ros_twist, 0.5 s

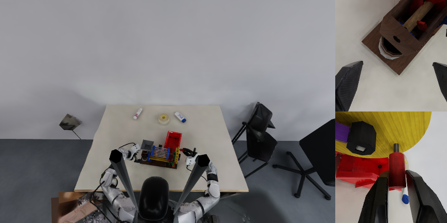R 379 -147 156, 59 77 -23, 49 -12 86, 16. L 347 176 80, 24 -52 -82, -80 -58 13, 81. Camera -49 -47 1061, 65 3 -76, 6 -100 1

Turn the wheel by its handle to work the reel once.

right_twist: {linear: {x: 0.002, y: 0.002, z: -0.026}, angular: {x: 0.00, y: 0.01, z: 0.00}}
right_gripper: {position: 0.000}
left_twist: {linear: {x: 0.000, y: 0.000, z: 0.000}, angular: {x: 0.00, y: 0.00, z: 0.00}}
left_gripper: {position: 0.083}
